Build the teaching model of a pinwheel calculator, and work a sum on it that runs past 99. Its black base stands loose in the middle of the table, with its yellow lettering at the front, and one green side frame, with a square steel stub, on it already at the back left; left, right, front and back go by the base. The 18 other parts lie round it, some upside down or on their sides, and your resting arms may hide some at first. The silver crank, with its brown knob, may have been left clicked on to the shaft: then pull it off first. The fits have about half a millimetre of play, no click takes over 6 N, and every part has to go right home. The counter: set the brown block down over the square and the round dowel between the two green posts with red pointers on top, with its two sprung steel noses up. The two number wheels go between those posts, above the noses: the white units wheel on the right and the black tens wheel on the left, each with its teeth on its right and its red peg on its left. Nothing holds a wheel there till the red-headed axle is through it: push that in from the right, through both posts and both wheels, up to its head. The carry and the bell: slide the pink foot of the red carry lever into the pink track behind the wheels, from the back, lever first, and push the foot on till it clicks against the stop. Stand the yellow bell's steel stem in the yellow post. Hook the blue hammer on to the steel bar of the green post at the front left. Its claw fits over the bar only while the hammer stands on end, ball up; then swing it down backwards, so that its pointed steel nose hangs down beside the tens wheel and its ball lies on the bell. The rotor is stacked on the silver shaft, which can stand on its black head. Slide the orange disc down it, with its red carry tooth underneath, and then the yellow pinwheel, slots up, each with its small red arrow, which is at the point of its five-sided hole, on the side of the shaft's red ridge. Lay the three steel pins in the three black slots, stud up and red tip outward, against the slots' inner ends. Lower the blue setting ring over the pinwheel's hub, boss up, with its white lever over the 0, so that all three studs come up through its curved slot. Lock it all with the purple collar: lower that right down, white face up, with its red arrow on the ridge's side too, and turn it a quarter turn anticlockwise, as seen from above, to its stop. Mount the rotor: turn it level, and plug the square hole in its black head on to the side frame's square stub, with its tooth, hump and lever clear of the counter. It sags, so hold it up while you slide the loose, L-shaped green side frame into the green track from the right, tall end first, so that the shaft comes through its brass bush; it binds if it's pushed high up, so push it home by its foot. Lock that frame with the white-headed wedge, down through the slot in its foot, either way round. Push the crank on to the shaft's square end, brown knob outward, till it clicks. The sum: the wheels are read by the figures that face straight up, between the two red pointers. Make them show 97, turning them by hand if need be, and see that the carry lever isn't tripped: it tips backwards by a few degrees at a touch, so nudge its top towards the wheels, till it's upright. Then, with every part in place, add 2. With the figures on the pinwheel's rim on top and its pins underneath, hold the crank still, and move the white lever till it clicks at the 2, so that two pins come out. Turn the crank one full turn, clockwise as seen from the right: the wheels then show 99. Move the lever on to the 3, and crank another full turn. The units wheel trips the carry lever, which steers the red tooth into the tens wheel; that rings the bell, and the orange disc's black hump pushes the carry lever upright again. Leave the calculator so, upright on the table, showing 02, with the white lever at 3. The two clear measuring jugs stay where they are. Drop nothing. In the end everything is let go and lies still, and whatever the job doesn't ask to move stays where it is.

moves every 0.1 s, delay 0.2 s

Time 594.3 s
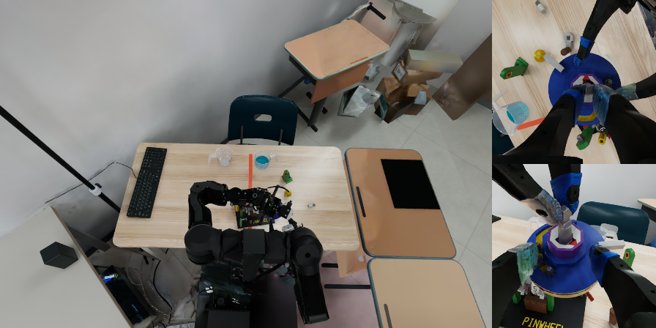C560 R532755342464493593593499536045e554728248 L532752334546588511455533417009e459718342

Re505500502
hold
hold
hold
